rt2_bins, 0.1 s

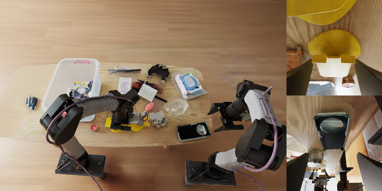R 207 -321 118, -7 18 -98, -98 -19 3, 86. L 212 166 29, 0 0 -100, -100 4 0, 73. Camera -137 3 865, 54 3 -84, 6 -100 0

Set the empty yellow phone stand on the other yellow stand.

0 128 127 131 128 128 128 0 128 128 128 128 128 128 43
